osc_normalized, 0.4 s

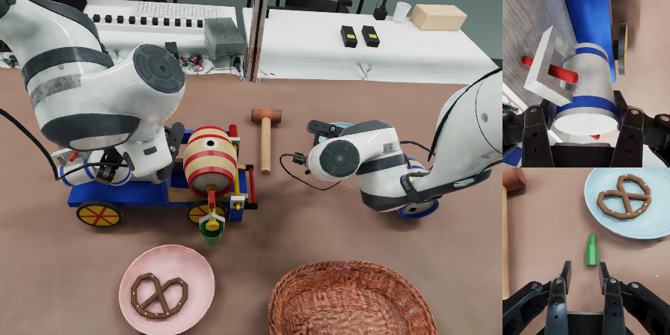R 504 -130 53, 61 -20 -77, -33 -94 -1, 36. L 374 380 210, 33 40 -85, -94 23 -26, 56. Camera -107 182 745, 65 -14 -75, -9 -99 10

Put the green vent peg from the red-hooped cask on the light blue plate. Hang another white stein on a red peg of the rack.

[-0.005, 0.005, 0.007, 0.000, 0.000, 0.000, 0.16, -0.001, -0.001, -0.007, 0.000, 0.000, 0.000, 0.63]
